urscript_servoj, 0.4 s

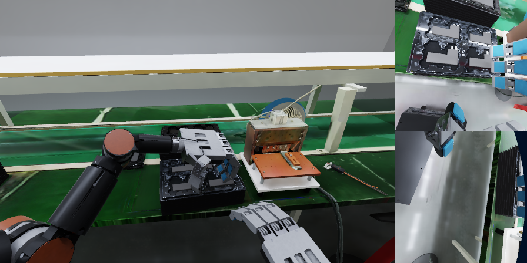R joints 96 -87 9 113 -80 -64 -111, 349 -136 97, 18 13 -98, -96 25 -14, 141, tips -101 -33 150, -163 -199 128, -134 -218 126, -105 -236 123. L joints -139 -113 -81 62 -49 -63 -113, 547 -28 185, 15 21 -97, 74 -67 -3, 77, tips -103 55 141, -120 148 144, -91 162 142, -60 172 138. Torso joints 385. Base. Camera 119 0 611, 87 0 -50, 1 -100 0
servoj([1.6758, -1.5176, 0.1505, 1.9747, -1.3966, -1.1209, -1.9308]) # right
rq_move(3) # right
set_thumb([-0.101, -0.033, 0.150]) # right
set_index([-0.163, -0.199, 0.128]) # right
set_middle([-0.134, -0.218, 0.126]) # right
set_ring([-0.105, -0.236, 0.123]) # right
servoj([-2.4235, -1.9668, -1.4151, 1.0779, -0.8560, -1.0980, -1.9713]) # left
rq_move(120) # left
set_thumb([-0.103, 0.055, 0.141]) # left
set_index([-0.120, 0.148, 0.144]) # left
set_middle([-0.091, 0.162, 0.142]) # left
set_ring([-0.060, 0.172, 0.138]) # left
set_torso([0.385])
set_base([0.000, 0.000, 0.0000])

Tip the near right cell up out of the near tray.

rq_move(1) # right
set_thumb([-0.102, -0.034, 0.150]) # right
set_middle([-0.134, -0.218, 0.125]) # right
rq_move(119) # left
set_thumb([-0.103, 0.054, 0.142]) # left
set_index([-0.119, 0.147, 0.144]) # left
set_middle([-0.090, 0.161, 0.142]) # left
set_ring([-0.059, 0.171, 0.138]) # left
set_base([0.018, 0.010, -0.0082])
